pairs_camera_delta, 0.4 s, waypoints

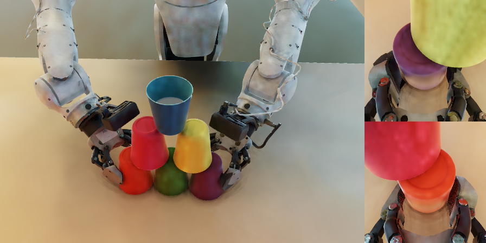R -105 105 696, 66 75 -8, -66 53 -54, 70. L 57 114 688, -57 81 -15, -76 -45 47, 69. Camera 595, 1 -71 -70

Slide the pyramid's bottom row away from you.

R: position x=+10 y=+11 z=-16 rotation rx=-0.5 ry=-1.7 rz=-2.0 grip=-13 | L: position x=-6 y=+7 z=-12 rotation rx=-0.1 ry=-2.0 rz=-0.2 grip=-14
